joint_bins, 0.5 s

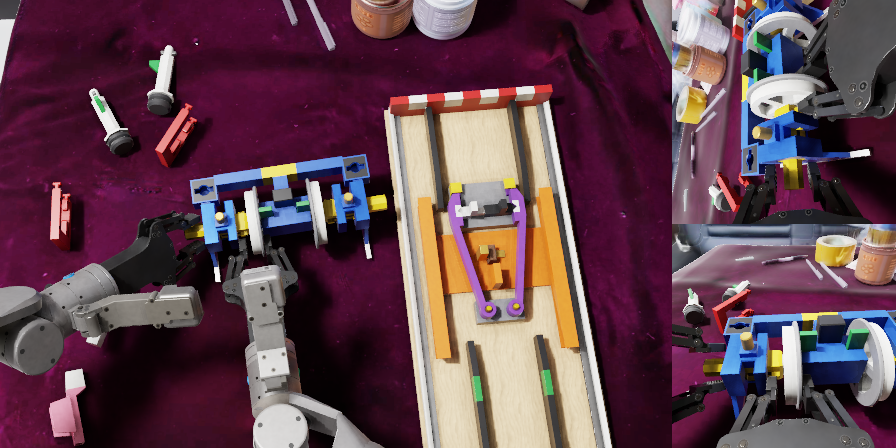R joints 21 2 -78 -75 36 -3 -59, 439 129 66, 94 22 -27, 22 -97 0, 23. L joints -73 67 122 -98 -15 -10 11, 451 209 65, 64 -58 -51, -70 -16 -70, 31. Camera 126 13 1113, 32 2 -95, 6 -100 0

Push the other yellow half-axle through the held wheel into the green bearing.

124 145 118 99 119 141 121 85 102 157 129 117 163 122 80 121
